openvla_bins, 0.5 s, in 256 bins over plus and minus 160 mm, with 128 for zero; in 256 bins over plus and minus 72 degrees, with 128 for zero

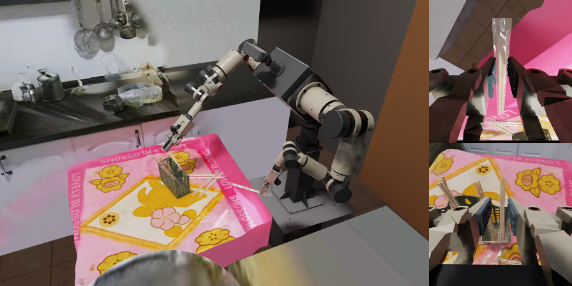R -242 23 1597, -62 79 3, -55 -45 70, 21. L 245 242 1607, -28 72 64, -42 51 -75, 14. Camera 1125, 0 -83 -56

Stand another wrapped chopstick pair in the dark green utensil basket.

141 93 173 101 194 123 123 129 133 131 128 128 128 22
